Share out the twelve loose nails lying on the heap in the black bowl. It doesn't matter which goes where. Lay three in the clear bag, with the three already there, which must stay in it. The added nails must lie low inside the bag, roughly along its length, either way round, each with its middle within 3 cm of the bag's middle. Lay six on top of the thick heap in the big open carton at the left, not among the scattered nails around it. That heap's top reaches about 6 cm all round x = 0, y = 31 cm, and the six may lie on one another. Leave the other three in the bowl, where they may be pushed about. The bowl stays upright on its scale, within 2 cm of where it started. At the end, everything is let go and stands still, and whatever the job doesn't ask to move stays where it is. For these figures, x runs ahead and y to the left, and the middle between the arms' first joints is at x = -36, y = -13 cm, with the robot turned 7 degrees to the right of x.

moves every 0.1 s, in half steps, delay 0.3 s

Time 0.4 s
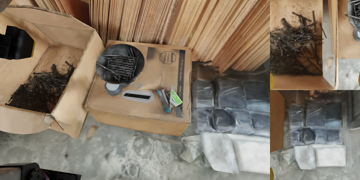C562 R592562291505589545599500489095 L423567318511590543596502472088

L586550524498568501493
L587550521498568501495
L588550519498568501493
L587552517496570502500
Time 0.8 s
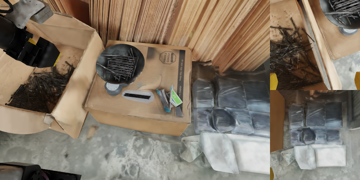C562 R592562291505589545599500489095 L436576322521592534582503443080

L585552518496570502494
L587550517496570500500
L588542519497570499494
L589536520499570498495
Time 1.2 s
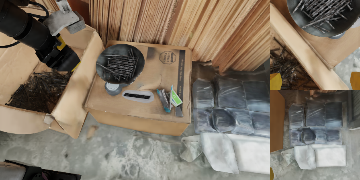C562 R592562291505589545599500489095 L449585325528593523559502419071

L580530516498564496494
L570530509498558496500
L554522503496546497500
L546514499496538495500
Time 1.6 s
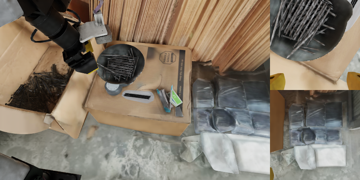C562 R592562291505589545599500489095 L462595329531595510529501404064

L531504495496526495500
L517498490496516495500
L508496485494510496500
L508496485492508497500
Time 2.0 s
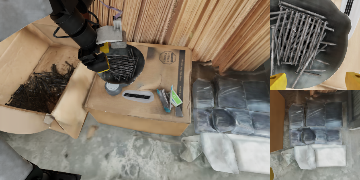C562 R592562291505589545599500489095 L470599332531595504508502400061

L508496485491506495500
L508496485491504495500
L508498483491504495500
L508498483492504497500
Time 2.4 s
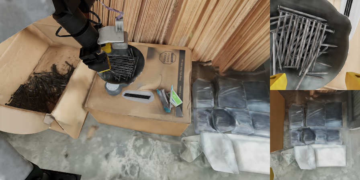C562 R592562291505589545599500489095 L470599333532595504504503400061

L508498483492504497500
L508498483492504497500
L506498484492504497500
L506498484492504497500
L507498486492504497500
L506498489494504496500
L506498489494504496500
L507498490494504496500
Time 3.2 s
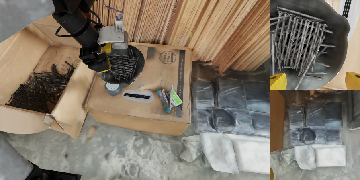C562 R592562291505589545599500489095 L470599332532595503504502400061

L507498490494502496500
L506498489494502496500
L505498491495502498500
L505498491495502498500
L505498491495502498500
L505498491495502498500
L505498491495502498500
L505500491495502498500
L504500494
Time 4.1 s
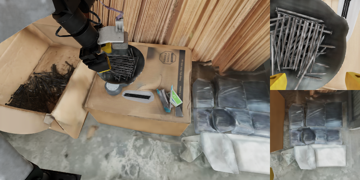C562 R592562291505589545599500489095 L471599332532595503503502400061

L502502495
hold
L508512503500512500500
L513522509503524501500
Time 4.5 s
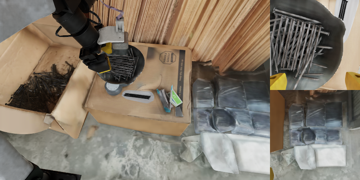C562 R592562291505589545599500489095 L471599331533594501503500400061

L522540519506540504500
L526554523507552506500
L521560521508544503500
L513560518507532501500
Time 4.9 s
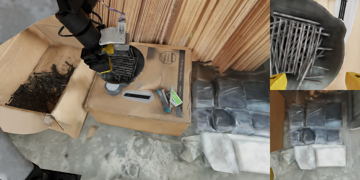C562 R592562291505589545599500489095 L472601332532595499497500400061

L503548512507518501500
L502542508504510500500
L498534505
L497524504
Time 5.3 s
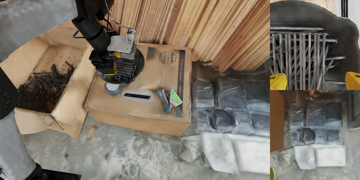C562 R592562291505589545599500489095 L476609335530595495477502403061

L498518501
L497514499
L495514498
L495516498
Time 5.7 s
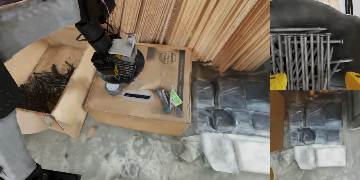C562 R592562291505589545599500489095 L476612336531595496475504403061

L495516498
L495516498
L496516495
L496514495
L494514496
L496510497
L496510497
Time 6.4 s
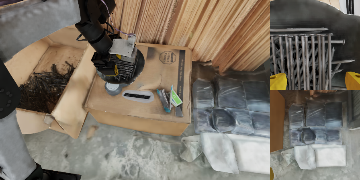C562 R592562291505589545599500489095 L476612336531595496474504403061

L495510498
L496510497
L495510498
L495510498
L496510497
L496510497
L496510497
L495510498
L496510497
L496510497
L496508500
L497508499
L497512499499500503483
L497514499499500503483
L496518497499500503491
L496520497
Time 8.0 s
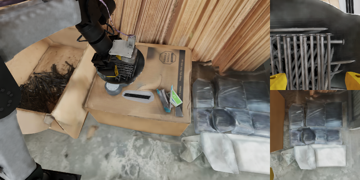C562 R592562291505589545599500489095 L476613336531595495474504403057

L495520498
L498516501
L498514501
L497514499
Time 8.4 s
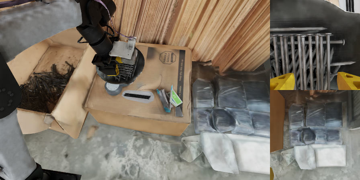C562 R592562291505589545599500489095 L476615336530595495474503403044

L497516499
L496516497
L497514499
L496516500
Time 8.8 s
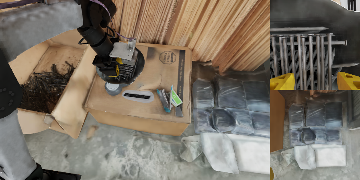C562 R592562291505589545599500489095 L476616336531595495474503403044

L497516499
L497516499
L497516499
L497516499
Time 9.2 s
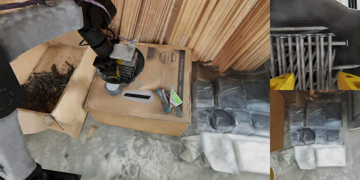C562 R592562291505589545599500489095 L476617336531595495474503403044

L497516499
L497518499
L500500500500500500500
hold
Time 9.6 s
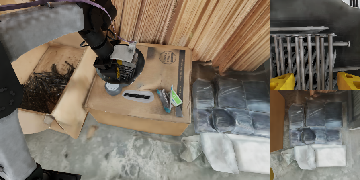C562 R592562291505589545599500489095 L476618336531595495474503403044

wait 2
L499500494496500502495
L497500488494500501495
L494502483492500502492
L494502477490500502494
L494504477488500503492
L494504477487500501495
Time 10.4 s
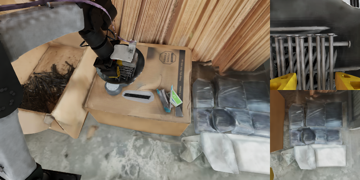C562 R592562291505589545599500489095 L476618336531595495474504403038

L495506480490500502500
L497510484492500502500
L499512487494500501500
L497516488
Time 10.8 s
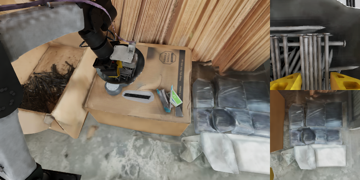C562 R592562291505589545599500489095 L476618335530595493474502403030

L497514488
L499512489
L498510490
L498510490
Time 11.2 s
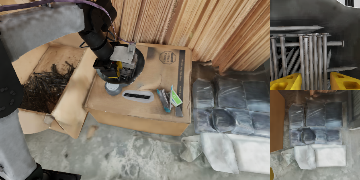C562 R592562291505589545599500489095 L476619334530595493474501403030

L499510489
L498510490
L498510490
L498510490
L499510489
L498510490
L498510490
L498510490
L498510490
L498510490
L498510492496500500495
L498510492496500500495
L498510492496500500472
L498510492496500502474
L498510492496500502475
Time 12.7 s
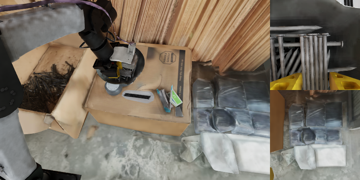C562 R592562291505589545599500489095 L476619334530595492474500403027

L498510492496500502476
L498510492496500502476
L498494490
L498478490
L496442486
L494406483
L477374469500486500490
L459356455502474499490
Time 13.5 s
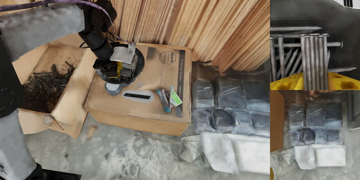C562 R592562291505589545599500489095 L476619334530595492474500403024

L427372437503456501490
L404392432504440500490
L382432451503430501490
L376456476502424504490
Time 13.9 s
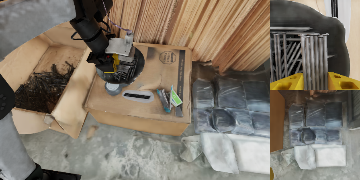C562 R592562291505589545599500489095 L474605330530595492479499402024

L377472506504424505490
L375480521506426504490
L375480530509426505490
L373478530511428504490
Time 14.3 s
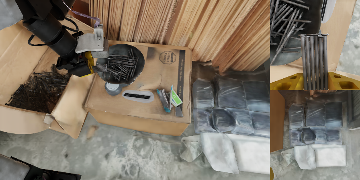C562 R592562291505589545599500489095 L456596321531595501511497401024

L373478530513428505490
L372478529511428506490
L372478529511428506490
L370480529511430506490
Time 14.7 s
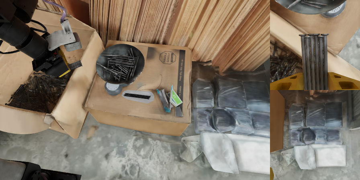C562 R592562291505589545599500489095 L437597324528596510547495412024

L365498523511430506490
L360518517511430508490
L365554508508436507490
L372576504509442509490
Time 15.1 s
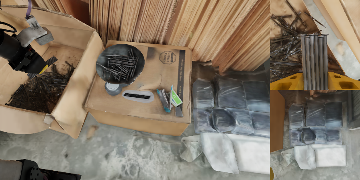C562 R592562291505589545599500489095 L417597327522596519575496434024

L394602510509456509490
L412618515511466510490
L438612524514478511490
L454600530518486514490
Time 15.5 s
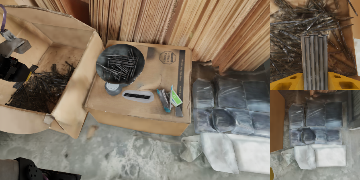C562 R592562291505589545599500489095 L398609325516596523592494461024

L463570539518492516490
L465552538518492516490
L465532538518492514490
L469522532515494513490
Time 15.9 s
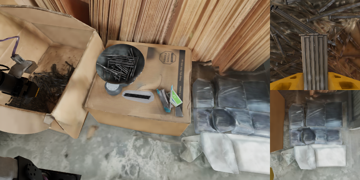C562 R592562291505589545599500489095 L393631322515597521595492470024

L472512526512494512490
L474506521510494511490
L477500517509494509490
L478494515506494508490
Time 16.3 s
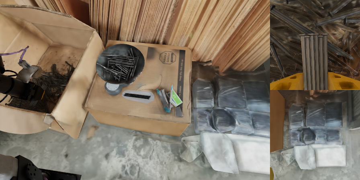C562 R592562291505589545599500489095 L392639324512596525595495470024

L479492512506494508490
L481490511505494506490
L480492509505494506490
L480490509503494507490
